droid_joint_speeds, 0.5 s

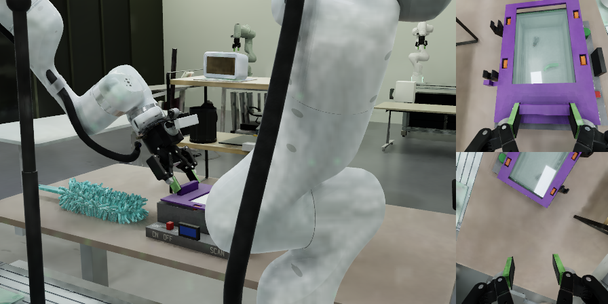R joints 46 -25 -28 -128 -7 104 -96, 419 -295 250, -4 7 -100, 86 50 0, 62. L joints -67 -8 28 -143 -57 147 104, 366 21 99, -4 -61 -79, -100 7 0, 71. Camera -639 -652 458, 85 47 -22, 49 -87 0

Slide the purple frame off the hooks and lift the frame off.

[0.00, 0.00, 0.00, 0.00, 0.00, 0.00, 0.00, 0.28, 0.11, -0.23, -0.09, 0.04, 0.39, -0.12, -0.40, 0.64]
